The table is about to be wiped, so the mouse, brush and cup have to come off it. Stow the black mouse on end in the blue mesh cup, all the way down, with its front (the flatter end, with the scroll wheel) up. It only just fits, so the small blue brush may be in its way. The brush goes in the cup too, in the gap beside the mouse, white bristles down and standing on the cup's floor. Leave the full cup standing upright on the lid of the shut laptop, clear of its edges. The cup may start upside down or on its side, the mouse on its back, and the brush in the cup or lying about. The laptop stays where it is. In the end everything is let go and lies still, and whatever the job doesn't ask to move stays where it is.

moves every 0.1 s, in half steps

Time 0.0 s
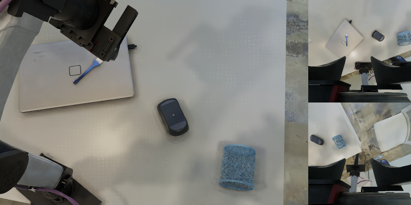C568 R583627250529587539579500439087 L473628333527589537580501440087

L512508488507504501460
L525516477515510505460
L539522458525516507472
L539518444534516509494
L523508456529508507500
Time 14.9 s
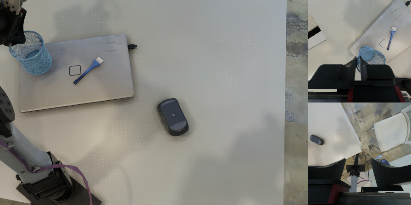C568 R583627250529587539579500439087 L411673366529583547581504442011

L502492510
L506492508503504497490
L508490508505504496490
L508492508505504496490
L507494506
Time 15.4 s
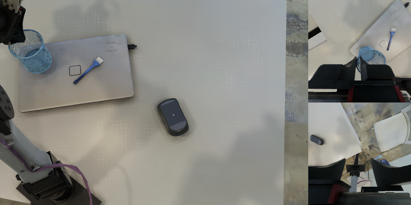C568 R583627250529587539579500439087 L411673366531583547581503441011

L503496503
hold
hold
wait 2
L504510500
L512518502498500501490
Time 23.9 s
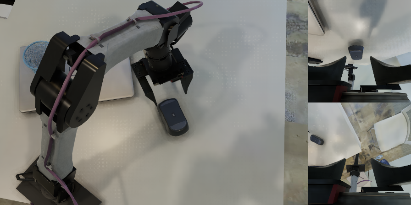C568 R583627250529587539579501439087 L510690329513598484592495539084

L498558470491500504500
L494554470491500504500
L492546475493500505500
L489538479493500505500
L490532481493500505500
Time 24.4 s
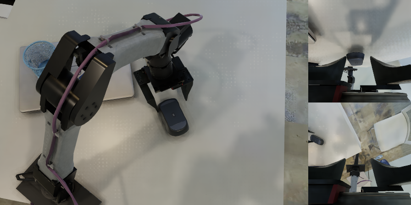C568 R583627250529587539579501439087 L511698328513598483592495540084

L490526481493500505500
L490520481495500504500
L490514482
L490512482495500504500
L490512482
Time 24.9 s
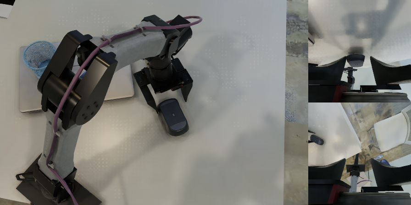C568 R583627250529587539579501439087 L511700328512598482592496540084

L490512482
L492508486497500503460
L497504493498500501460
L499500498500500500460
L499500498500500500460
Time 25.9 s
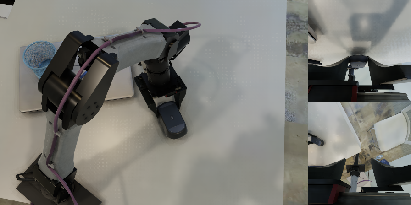C568 R583627250529587539579501439087 L508700323507597476592503540063

L479372533522496501490
L466346553538496503490
L452340561546494507490
L431350564549492514490
L419358565551490518490
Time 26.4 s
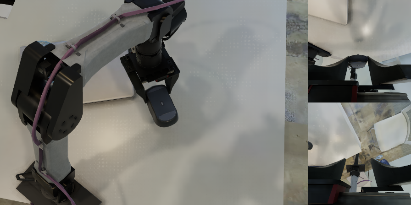C568 R583627250529587539579501439087 L499675326500600490591504542063

L412364563553490519490
L409366562556490520490
L406370559560490518490
L403374558562490519490
L394380553561490522490
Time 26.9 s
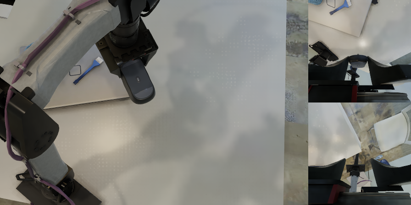C568 R583627250529587539579501439087 L484655335489597519588500548063

L387382552558490525490
L388396547552490530490
L392408543544492533490
L403422537537492532490
L400430536536492533490
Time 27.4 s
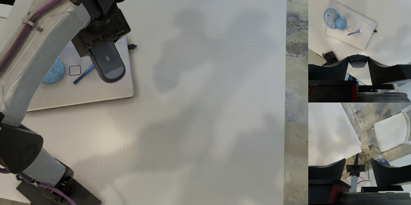C568 R583627250529587539579501439087 L468643342472587540584502554063

L396432535538492534490
L404438530537494532490
L396454522534494535490
L390466523534492535490
L401470513527492534490
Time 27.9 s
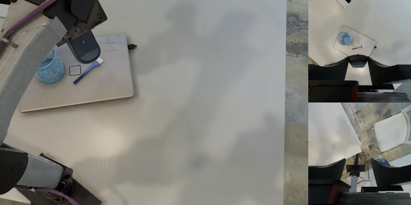C568 R583627250529587539579501439087 L453638350460571558582499558063

L399476508527492534490
L397484513532492534490
L404486504525490533490
L402494498520490537490
L403498506524490536490
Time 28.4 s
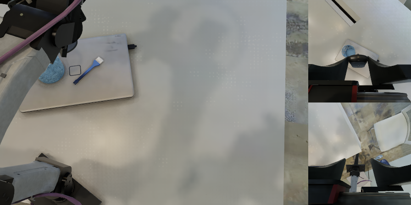C568 R583627250529587539579501439087 L439640357450551570579495561063

L407502500518488533490
L413504493514490533490
L424504495515490531490
L430504493512490528490
L440500491506492526490
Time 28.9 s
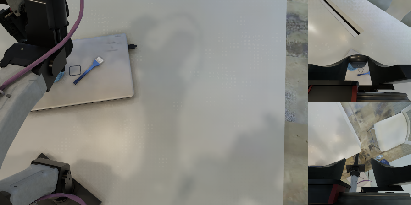C568 R583627250529587539579501439087 L427646360441532574577495563063

L450494491504492520490
L457488490505492517490
L462486492506494515490
L464484491507494512490
L466486492507494510490
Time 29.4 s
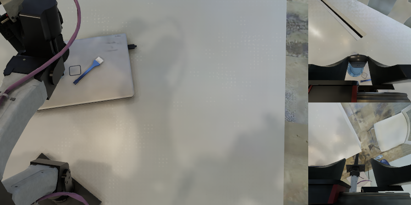C568 R583627250529587539579501439087 L422649361437525574576498565063

L469484494507494510490
L472484496507496510490
L474486496506496508490
L481486495503496507490
L485484495500498506490
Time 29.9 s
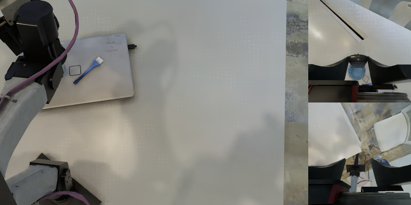C568 R583627250529587539579501439087 L419649361436521574575498566063

L488482497
L488482497
L488482497
L488482497
L492482497
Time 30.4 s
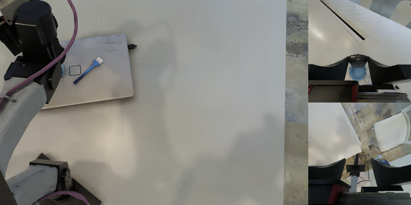C568 R583627250529587539579501439087 L418649360435521573575500567063

L495484498
L497484499
L498488501
L501492502
L501494502
L501494502
L501494502
L501494502
L501494502
L501494502
L501494502
L501494502
L501494502
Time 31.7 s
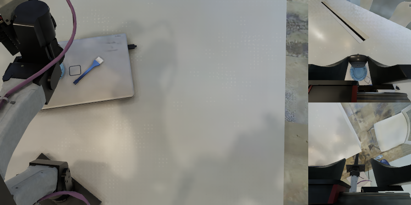C568 R583627250529587539579501439087 L417648360435520573575500567063

L501494502
L501496502
hold
hold
hold
L508502492501492497490
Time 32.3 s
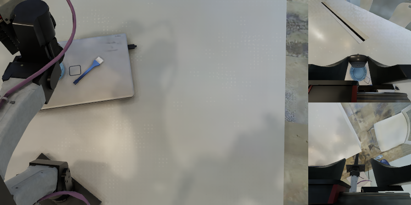C568 R583627250529587539579501439087 L417647360435519573574500567063

L515504485501486497490
L517514473499478498490
L515522468499472498490
L505540472499472498490
L500554480502476499490
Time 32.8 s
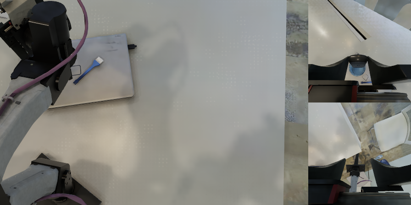C568 R583627250529587539579501439087 L421648357428520567568497573063

L496578486498482501490
L496596484492488501490
L494594481486492504490
L495584483486494504490
L497576482486496504490
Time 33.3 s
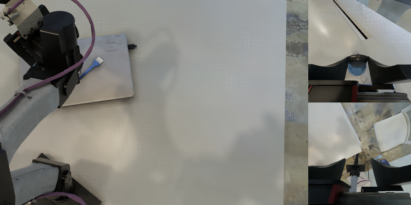C568 R583627250529587539579501439087 L421657357425518564564493577063

L497578482484496504490
L497572482486498504490
L497564482486498504490
L497560482486498504490
L497560482484498504490
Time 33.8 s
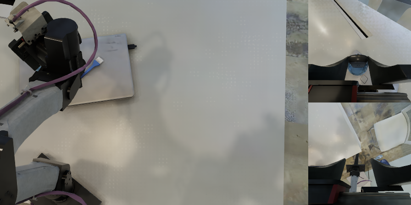C568 R583627250529587539579501439087 L421662358425518564564493577063

L497562482484498504490
L496562480484498504490
L496560480484498504490
L496554480484498504490
L496548480484498504490
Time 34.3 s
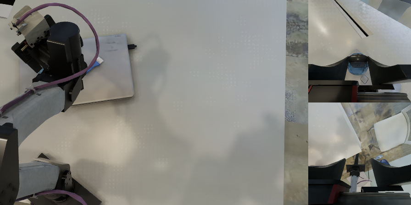C568 R583627250529587539579501439087 L421665358425518564564493577063

L498544479486498504490
L498542479486498504490
L496542480486498504490
L496542480486498504490
L497534484488498503490
L498518490494498502490
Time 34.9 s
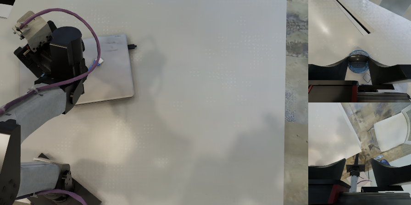C568 R583627250529587539579501439087 L421669356425520563564498577063

L500508494
L498506494
hold
hold
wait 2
L496500506
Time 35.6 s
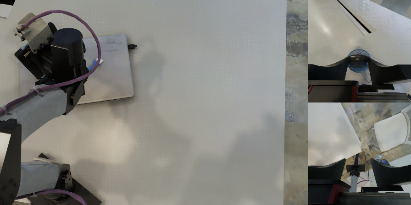C568 R583627250529587539579501439087 L420670355424520562563499578063

L489502511498498501490
L491502510497498499514
L496500510497502499513
L498500512497502499512
L498500512
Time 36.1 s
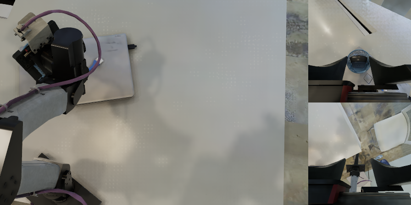C568 R583627250529587539579501439087 L420670355423519561562499578075

L498500512
L500500511
L509486505
L520472500499506498500
L535456485503506497500
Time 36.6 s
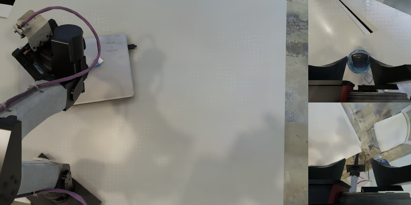C568 R583627250529587539579501439087 L420670355423522560562503578076

L547442473506506498500
L553444471509512496460
L548444471515514494460
L535460474512522493468
L525478477507530495490
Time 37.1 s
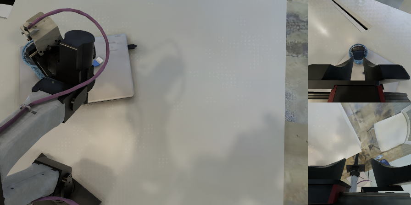C568 R583627250529587539579501439087 L429664349431525568571503570030

L521504474495540498495
L525516477486548502500
L528518479484554503500
L528522479482556503500
L531524480482558503500
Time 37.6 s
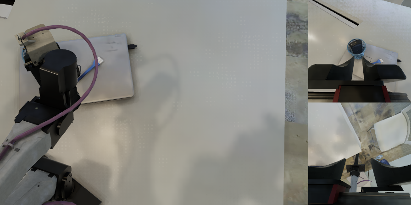C568 R583627250529587539579501439087 L432666344453531582587505548027

L533524482482558503500
L536524483484560503500
L538524482484560503500
L539524484486562502500
L539524484486564502500
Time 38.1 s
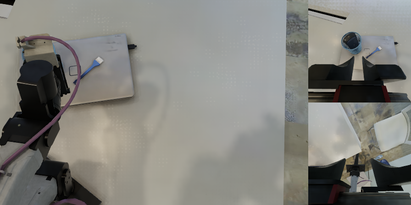C568 R583627250529587539579501439087 L434671339479542588598509520027

L537530489487566501500
L537532491488568503500
L536536493488568503500
L534538494487570501500
L533542495487570501500
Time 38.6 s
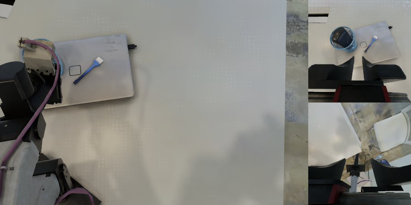C568 R583627250529587539579501439087 L435678337507553584599507488027

L532532498492566501500
L532508504501556502500
L525492509507548501500
L517480515510542502500
L513482514510538502500
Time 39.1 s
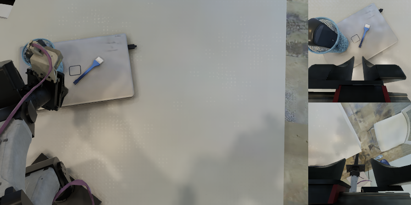C568 R583627250529587539579501439087 L438687335530561573592501461027

L510486513510534504500
L507486512510532504500
L505488513509532505500
L506484515510528504500
L504478516512520503500
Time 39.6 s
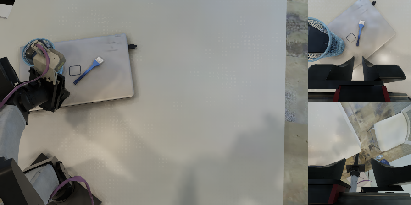C568 R583627250529587539579501439087 L438689335541564566586499448027

L504474516514514503500
L503474516514510503500
L502476514512508502500
L502478514512506502500
L500480511510504502500
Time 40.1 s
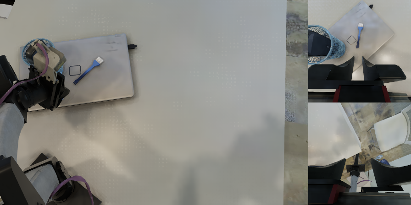C568 R583627250529587539579501439087 L439688336543561566583501445027

L500488506507502501500
L500490506505502502500
L500490504
L499494503
L501496502
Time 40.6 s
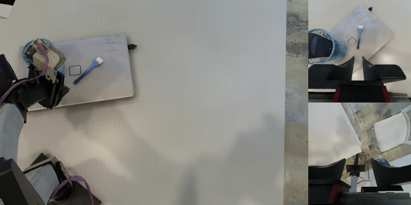C568 R583627250529587539579501439087 L439686337543560567583503444027

hold
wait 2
L507504510
L513508521
L521520530
L525534533490494496500
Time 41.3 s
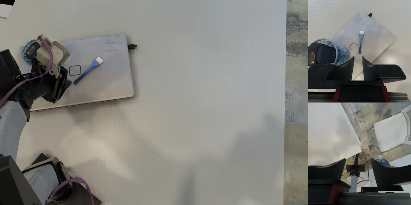C568 R583627250529587539579501439087 L441685342544556570581508442027

L520542526487492495500
L515546520485490495500
L508548508485490495500
L506550498486490497500
L502550488486492497500
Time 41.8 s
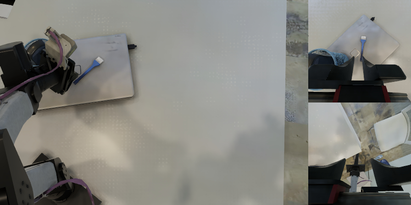C568 R583627250529587539579501439087 L443688349544555571582508443027

L502556480484492498500
L502560473481494497500
L504558472481494497500
L504548474484494498500
L504544472484494498500
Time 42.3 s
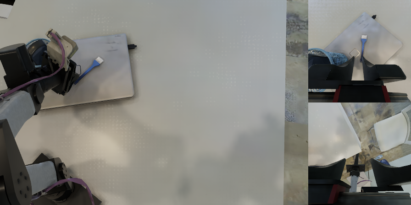C568 R583627250529587539579501439087 L443691349544556571582508443027

L504540474486496497500
L503538475486496497500
L504538474486496497500
L504538474486496497500
L502530480488496498500
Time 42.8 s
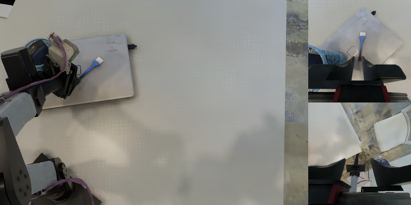C568 R583627250529587539579501439087 L444694347543558569583505444027

L500518489493496499500
L500508496496498500473
L500506496498500501473
L498506496498500501489
L498506496498500501495
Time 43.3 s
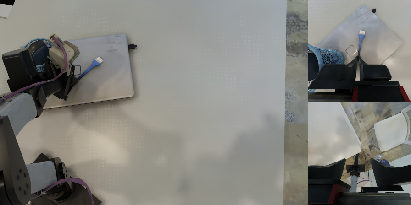C568 R583627250529587539579501439087 L444695347543559568583503444006

L498506496498500501495
L498504496498500501495
L501480493
L504458490
L501426493499504509495
L498398510505510517495
L488382533513520531495
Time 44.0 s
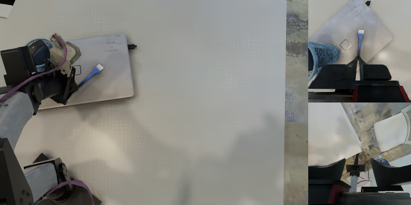C568 R583627250529587539579501439087 L445691340543569559582497443006

L484382544519526540495
L481396543517532545495
L479406537514534548495
L477410538512534549495
L476416536509534548495
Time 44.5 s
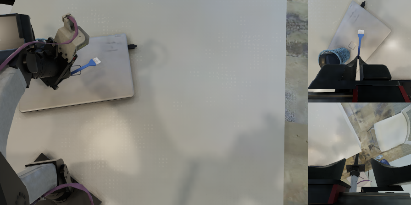C568 R583627250529587539579501439087 L443676342535580548568513428006

L476418536508534549495
L478420535508536549495
L478422535507536547495
L476424532507534547495
L476426532507534547495
